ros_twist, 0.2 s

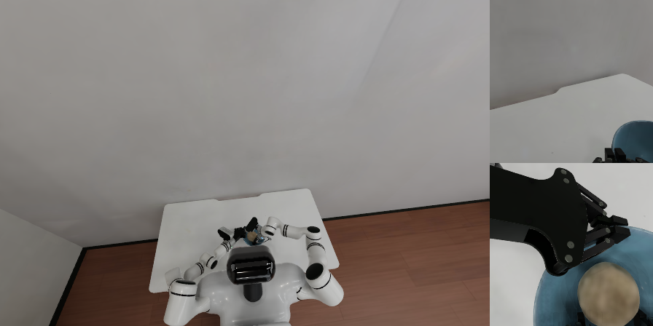R 339 -65 74, 16 20 -97, 77 -63 0, 58. L 399 5 118, 65 -63 -43, -62 -76 18, 4. Camera -88 13 1349, 65 -4 -76, -10 -99 -3

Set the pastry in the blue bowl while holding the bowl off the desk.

right_twist: {linear: {x: -0.004, y: 0.001, z: 0.045}, angular: {x: 0.00, y: 0.00, z: 0.00}}
right_gripper: {position: 0.059}
left_twist: {linear: {x: 0.000, y: 0.000, z: 0.000}, angular: {x: 0.00, y: 0.00, z: 0.00}}
left_gripper: {position: 0.000}
